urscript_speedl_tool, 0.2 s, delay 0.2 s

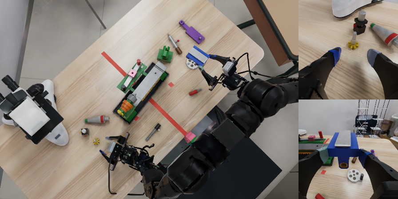R 222 1218 444, -79 2 61, 61 1 79, 56. L -192 1367 129, -86 34 38, 40 1 92, 51. Camera 1402, 0 97 23, 100 0 0

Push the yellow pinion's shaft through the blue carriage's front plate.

speedl(in_tool([0.000, 0.000, 0.000, 0.00, 0.00, 0.00]), a=5) # right
rq_move(140) # right
speedl(in_tool([0.007, -0.004, 0.002, 0.00, 0.00, 0.00]), a=5) # left
rq_move(123) # left
